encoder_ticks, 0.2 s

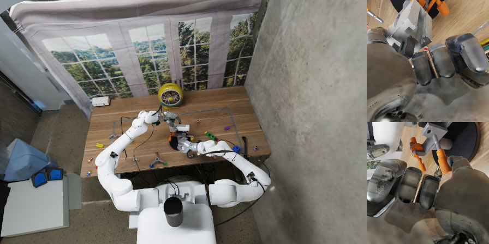R joints -46 -60 -22 -136 -88 45 12, 442 -70 147, 72 -5 -70, -12 -99 -5, 15, tips -33 -153 235, -33 -177 236, -11 -149 138, 8 -150 135, 27 -154 126. L joints 3 42 55 -102 7 14 -48, 548 -31 217, -36 -29 -89, 91 -31 -27, 46, tips -56 140 234, -57 197 235, -27 152 133, -6 155 129, 17 164 122. Camera -182 -35 1406, 55 -3 -84, -7 -100 -1
1521,1361,1796,497,1050,2560,2184,15,-33,-153,235,-33,-177,236,-11,-149,138,8,-150,135,27,-154,126,2080,2523,2679,886,2126,2213,1502,46,-56,140,234,-57,197,235,-27,152,133,-6,155,129,17,164,122

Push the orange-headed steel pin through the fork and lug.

1536,1371,1784,513,1045,2568,2175,0,-33,-153,235,-33,-177,236,-11,-149,138,8,-150,135,27,-154,126,2080,2523,2679,886,2126,2213,1502,0,-56,140,234,-57,197,235,-27,152,133,-6,155,129,17,164,122
